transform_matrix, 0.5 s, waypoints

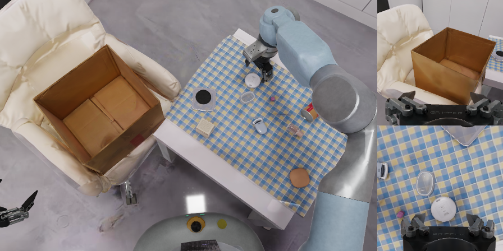R 639 -271 59, 0 0 -100, 87 50 0, 80. L 294 454 257, 75 -32 -59, -38 -93 2, 104. Camera 171 18 1075, 28 -3 -96, -10 -99 0
right matrix: -0.498 0.867 0.001 0.639 0.867 0.498 -0.002 -0.271 -0.003 0.000 -1.000 0.059; gripper: 0.080
left matrix: 0.550 -0.375 0.746 0.294 -0.202 -0.927 -0.317 0.454 0.810 0.024 -0.586 0.257; gripper: 0.104

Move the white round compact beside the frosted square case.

right matrix: -0.497 0.868 0.000 0.636 0.868 0.497 -0.001 -0.273 -0.001 -0.001 -1.000 0.013; gripper: 0.081
